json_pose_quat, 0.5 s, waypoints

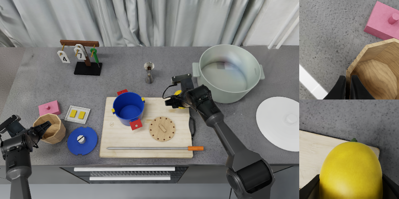R 424 -125 103, 43 9 -90, 21 -98 0, 59. L 276 443 105, 45 30 -84, 66 -74 9, 4. Camera 3 -2 870, 48 1 -87, 0 -100 -1
{"right": {"position": [0.424, -0.125, 0.103], "rotation": [0.024, -0.969, -0.101, -0.225], "gripper": 0.059}, "left": {"position": [0.276, 0.443, 0.105], "rotation": [0.060, -0.891, -0.355, -0.279], "gripper": 0.004}}

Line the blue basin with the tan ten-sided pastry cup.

{"right": {"position": [0.425, -0.125, 0.103], "gripper": 0.051}, "left": {"position": [0.328, 0.313, 0.214], "rotation": [-0.003, -0.936, -0.165, -0.311], "gripper": 0.000}}
